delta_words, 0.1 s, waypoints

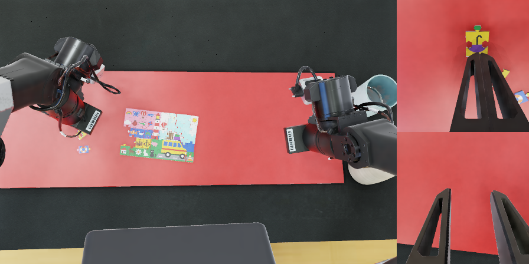R 265 769 154, -4 97 25, 98 -1 19, 30. L -174 824 185, 1 100 1, 91 -1 -42, 2. Camera 852, 8 98 19, 100 -8 0

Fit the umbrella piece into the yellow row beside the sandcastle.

R right 0 tipaway 0 close 1 L left 1 down 6 away 2 tipaway 0 open 21
